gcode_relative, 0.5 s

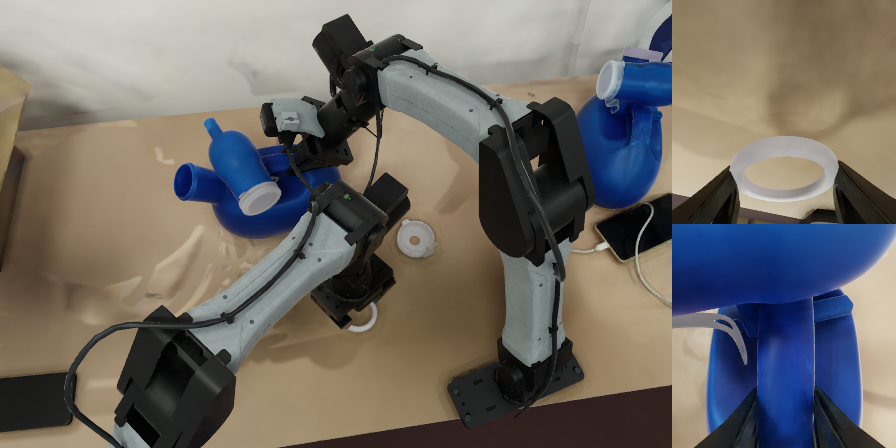R 413 -106 118, 6 67 -74, 100 -7 2, 31. L 177 -123 51, -25 -7 -97, 33 -94 -2, 56. Camera 3 1 803, 38 -17 -91, -36 -93 3

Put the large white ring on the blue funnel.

T1 G91 G1 X-0.4 Y0.4 Z0.0 A0.0 B0.0 C0.0 S0.0
T2 G91 G1 X-3.4 Y6.3 Z16.6 A-0.7 B-2.9 C-6.7 S15.0
